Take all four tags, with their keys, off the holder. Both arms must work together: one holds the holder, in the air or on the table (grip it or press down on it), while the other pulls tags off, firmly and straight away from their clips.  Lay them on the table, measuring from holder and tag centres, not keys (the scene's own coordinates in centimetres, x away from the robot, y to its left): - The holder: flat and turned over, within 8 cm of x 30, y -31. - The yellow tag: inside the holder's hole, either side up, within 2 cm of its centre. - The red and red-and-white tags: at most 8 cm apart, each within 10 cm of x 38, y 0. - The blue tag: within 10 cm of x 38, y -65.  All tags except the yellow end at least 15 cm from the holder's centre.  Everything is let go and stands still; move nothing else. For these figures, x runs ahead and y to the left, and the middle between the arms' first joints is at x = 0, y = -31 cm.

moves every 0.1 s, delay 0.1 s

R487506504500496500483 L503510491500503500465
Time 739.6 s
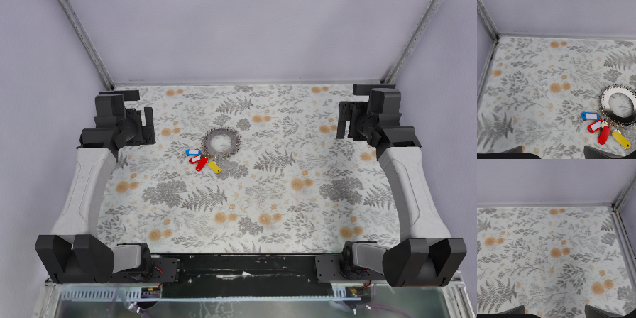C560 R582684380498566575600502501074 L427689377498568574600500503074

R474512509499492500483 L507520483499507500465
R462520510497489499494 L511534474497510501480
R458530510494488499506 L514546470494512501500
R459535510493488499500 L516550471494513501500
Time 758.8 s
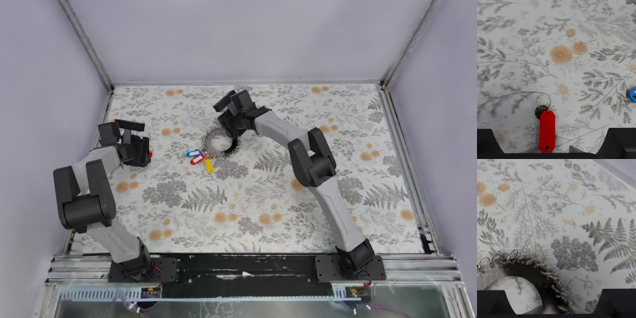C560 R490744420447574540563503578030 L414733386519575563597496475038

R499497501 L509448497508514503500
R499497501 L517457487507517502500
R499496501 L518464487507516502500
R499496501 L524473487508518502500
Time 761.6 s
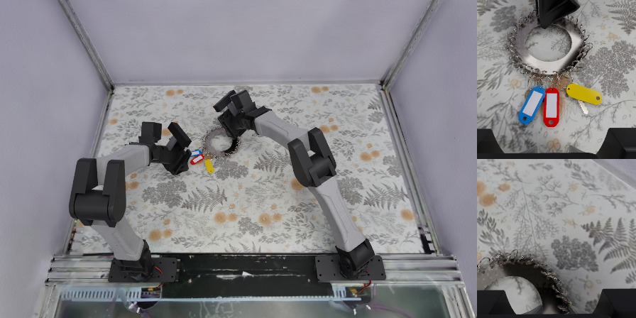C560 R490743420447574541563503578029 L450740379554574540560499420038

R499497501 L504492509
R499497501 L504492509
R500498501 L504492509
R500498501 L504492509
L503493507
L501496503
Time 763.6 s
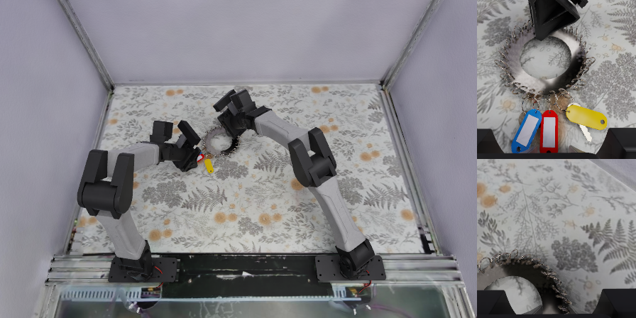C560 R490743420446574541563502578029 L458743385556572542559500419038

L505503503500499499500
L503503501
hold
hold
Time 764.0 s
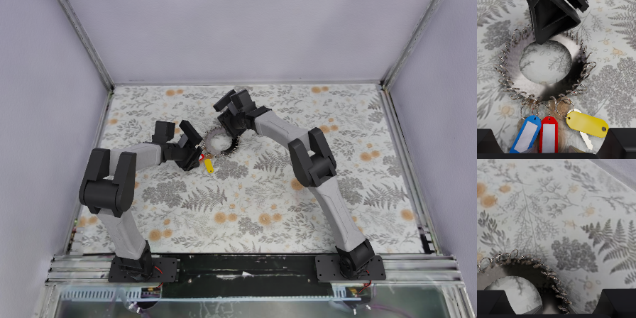C560 R490743420446574541563502578029 L459744386556571542560500420038

hold
L498501502500500500490
L497502504500500500490
L497502504500500500471
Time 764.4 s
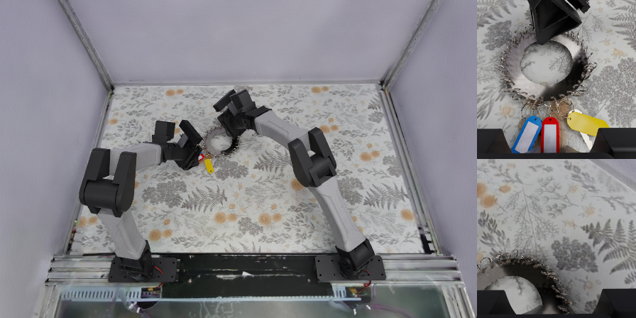C560 R490743420446574541563502578029 L459744386557571542560500420026

L497501502500500500474
L498502500500500500482
L498501500500500500482
L498501500500500500482
R501500501 L492499495
R502500502 L485497490
R504500504 L476494480
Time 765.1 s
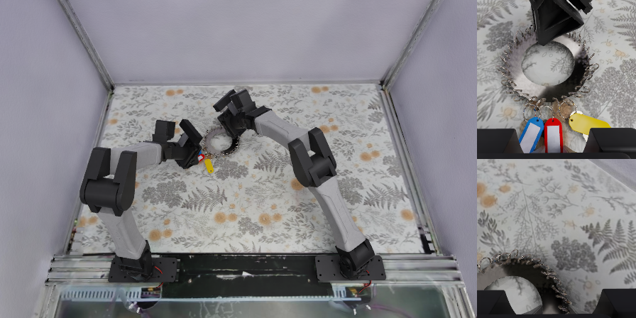C560 R490743420446574541562502578029 L459744387557571542560500420019

R507499507 L465492471
R509499508 L464492472
R518500516502503497490 L461493472
R527502522503506495490 L457493470501499504490
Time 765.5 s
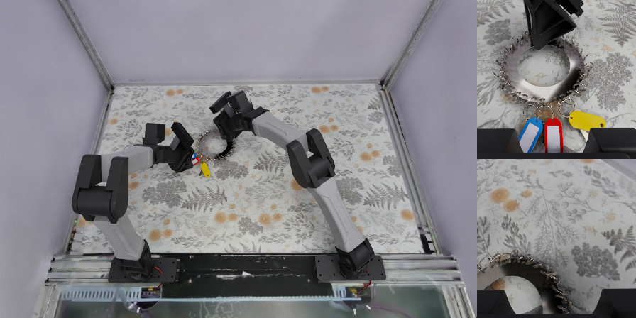C560 R484742415439572533556510582029 L454740380561568540557497418019

R532504526504507493490 L453495467500497505490
R536508529506510491490 L454493471500491506490
R541511533507512489490 L457492474499485507490
R545514535508513487490 L455486472498477508490
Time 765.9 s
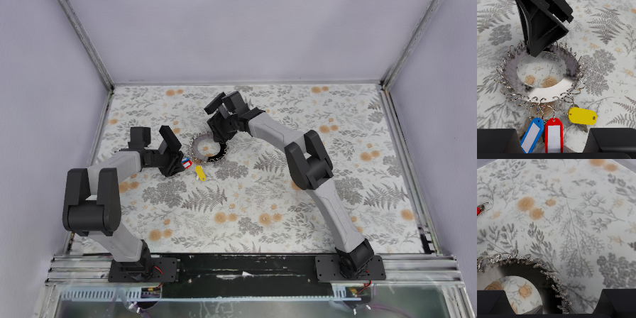C560 R476739409433569526550517585029 L448734374563565542557498418019

R547517536509514486490 L452483468497471508490
R552521540509515485490 L456490475496474508490
R541521527504511489490 L466495490499476504490
R520519509501505493490 L468504494497476502490
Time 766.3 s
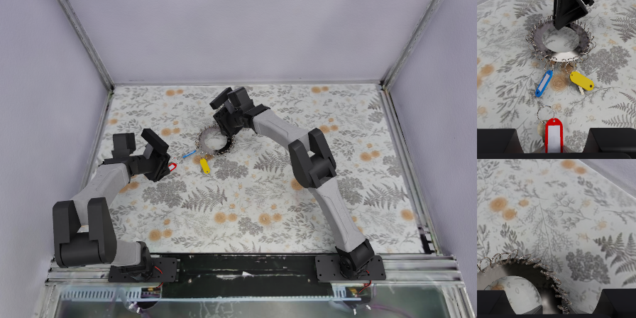C560 R489738421443571541562504578029 L437728369548568555575502434019

R505518497499501495490 L470512506497473501490
R502518494498500496490 L475516518498472500490
R501518494498500497490 L484517512496478499490
R501518494498500497490 L487525509492478498490
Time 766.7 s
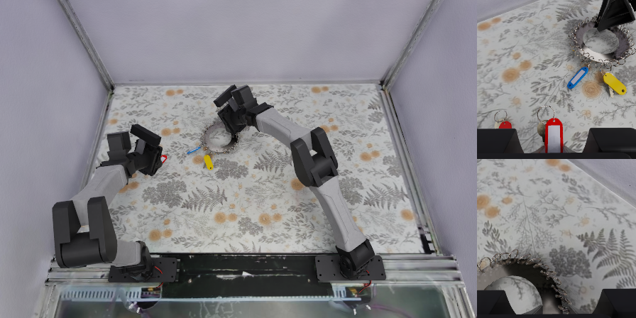C560 R490738421445572542563503578029 L429730376532567567589503454019

R501518494497500497490 L489520515495479499490
R501518494497500497490 L491518517497481500490
R501517494498500497490 L492513517497486500490
R501517494498500497490 L491506517499490500490
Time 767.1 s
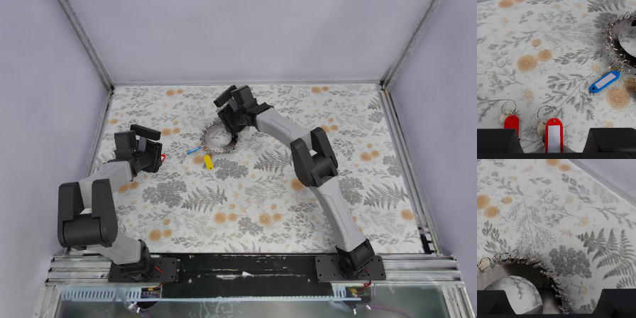C560 R490738421445572542563503578029 L427737382521570568595501470019

R501517494497500497490 L492503517500493501490
R501517494497500497490 L495502512501496501490
R501517494498500497490 L496504509
R501517494498500497490 L497505506
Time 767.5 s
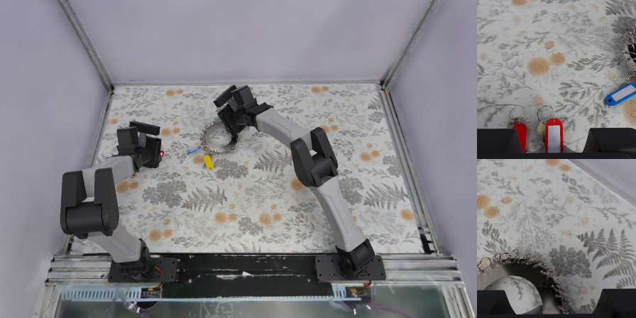C560 R490738421445572542563502578029 L426738386518570569597501475019

R501517494497500497490 L498506505
R501517494497500497490 L498506505
R501517494497500497490 L498506505
R501517494498500497490 L498504504
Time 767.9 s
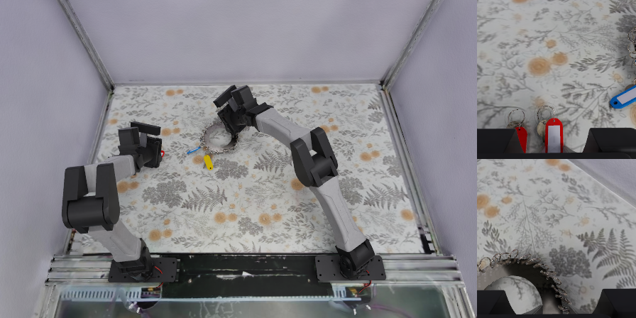C560 R490739421445572542563502578029 L426741388517570569597501475019

R501517494498500497490 L498501503
R501517494497500497490 L499499502
R501517494497500497490 L499498503
R501517494498500498490 L498498502
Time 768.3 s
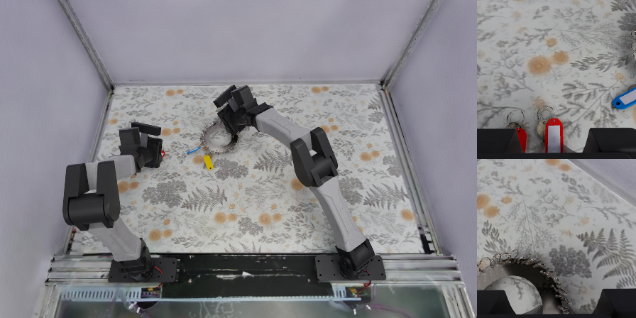C560 R490739421445572543563502578029 L425742388517570569597501475019

R501517495498500498490 L498498502
R501517494497500497490 L498498501
R501516494497500497490 L498498501
R501515494497500497490 L498498501
R501515495498500498490 L499498501
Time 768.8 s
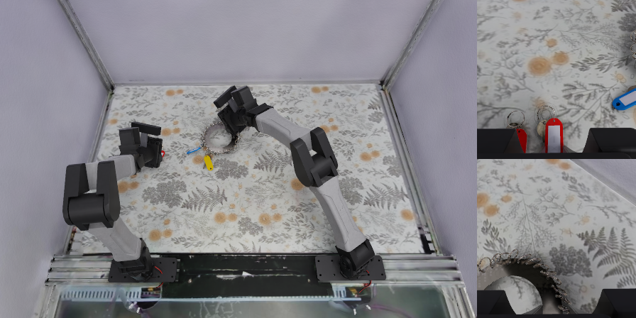C560 R490739421445572542563502578029 L425742388517570569597501475019

R501514495498500498490 L499498501
R500515495498500498490 L499499501
R501515495498500498490 L499499501
R501515495498500498490 L499498501
R501515495498500498490 L499498501
R501515495498500497490 L499498501
R501515495497500498490 L499498501
R501514495498500498490 L499498501
R501514495498500498490 L499498501
R501515495497500498490 L499499501500500500521
R501513495498500498490 L500499501500500500521
R500513496498500498490 L500499500500500500519
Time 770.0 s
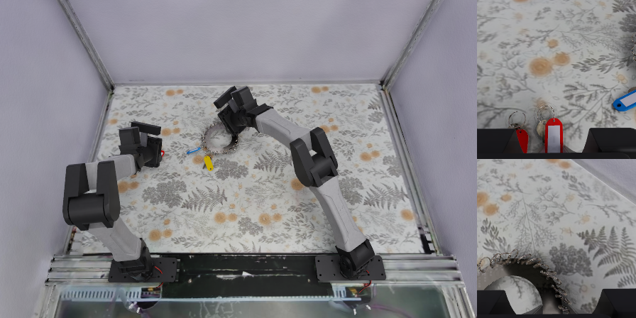C560 R490740421445572542563502578029 L425741389517570570597501475039

R500513496498500498490
R500513496498500498490 L500501498
R500513496498500498490
R500513496498500498490
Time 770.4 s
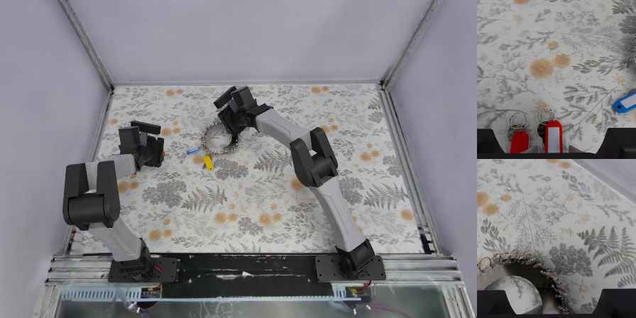C560 R490740421445572542563502578029 L425741389517570570597502475037

R501512496 L500501498
R501512497 L500490498
R502512497 L500479498
R503512497 L499461502
R502512497 L499443509506500500500
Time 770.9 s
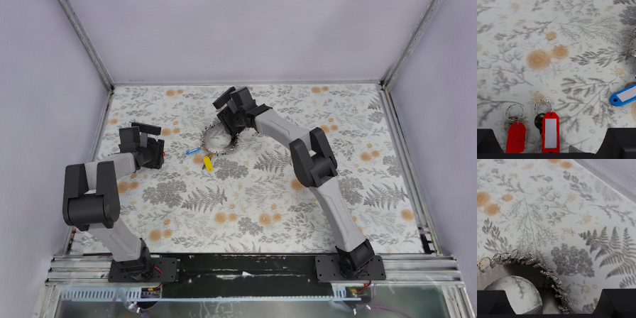C560 R489740421445572542563502578029 L426740386517574564597499475037

R503512497 L501440510507496501525
R502511498 L503446507507492501525
R502511498 L515460497504487500512
R502511498 L524469490503484500500
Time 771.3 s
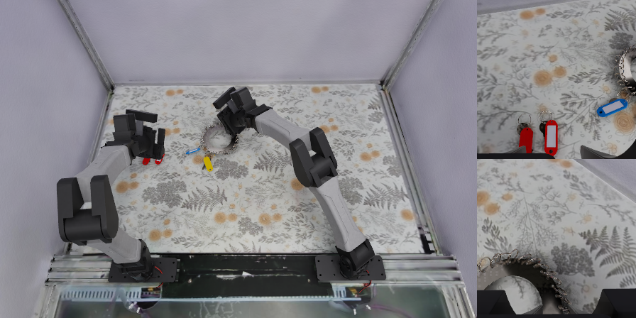C560 R489740420445572542563502578029 L428724387514572568598501480062

R502511498 L523476490502485500500
R502511498 L523486489503483500500
R502511498 L524496488502480500500
R502511498 L523501487502482499500
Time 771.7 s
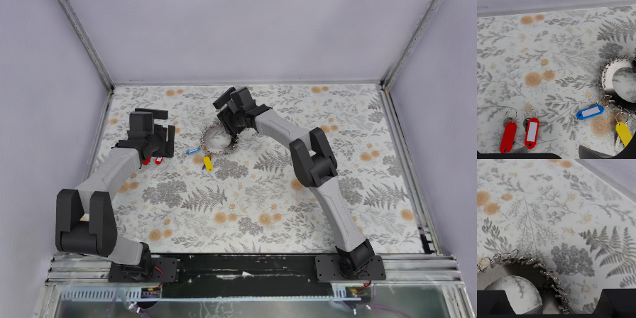C560 R489740420445572542563502578029 L439719385505571570600502491062

R502510498 L523510485501481499500
R502510498 L522518484500479500500
R502509498 L520519485500481500500
R502509498 L519525487499480500500
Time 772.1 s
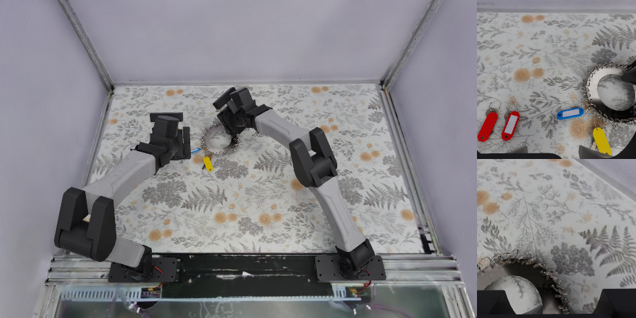C560 R489740420446573542563502578029 L451719382496569572600501504062

R502509498 L519532487497479500500
R502509498 L518532488497481501500
R502509498 L518528492499482500500
R502509498 L517520498501483500500
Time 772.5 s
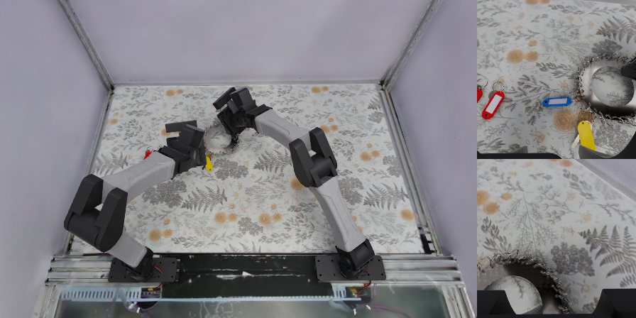C560 R489740420446573542563502578029 L459729378484572568598503520062

R502509498 L517516501502484499500
R501508498 L516512503503486499500
R501506499 L509507503503489499500
R500502500 L507506504502493499500
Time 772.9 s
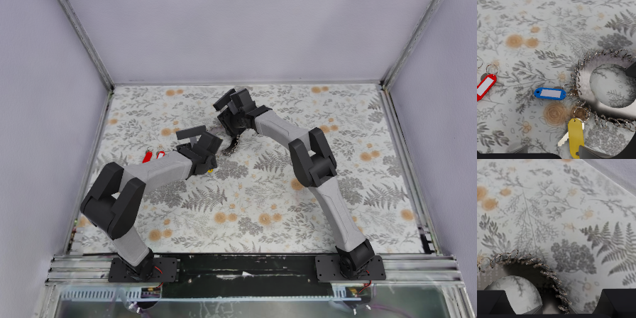C560 R490742420446574541563502578029 L465734378476572566595503531062

L507506504501496499500
L508507503
L508508501
L508508501
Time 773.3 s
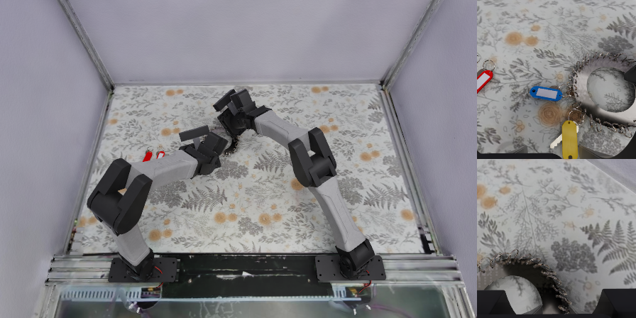C560 R490743420446574541563502578029 L467735379474571565594502534062

L508508502
L508508502
L506506502
L504503502
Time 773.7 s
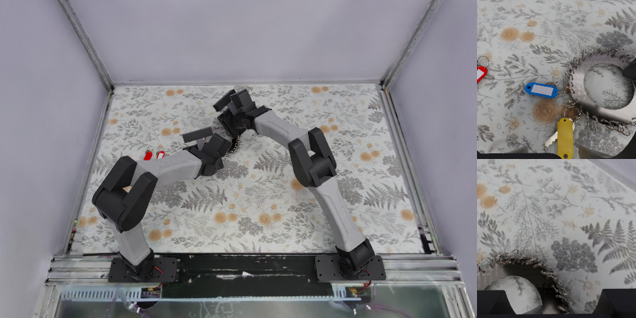C560 R490743420446574541563503578029 L469737379474572565594503534062

R500498501 L503501503
R500498501 L503501503
R500498501 L502502502
R500498501 L502503501
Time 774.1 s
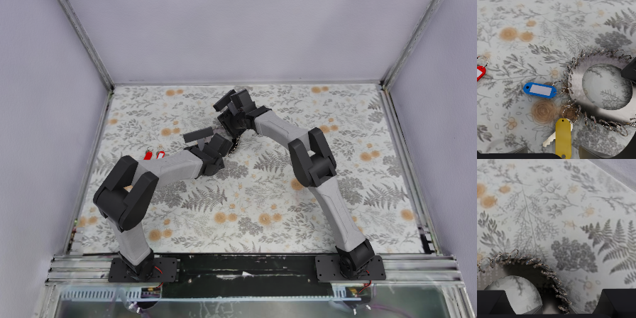C560 R490743420446574541563503578029 L469737379474571565594502535062

R500498501 L502503501
L502503501
L502503501
L502503501
L502503501
L502503501
L501503501
L501502501
hold
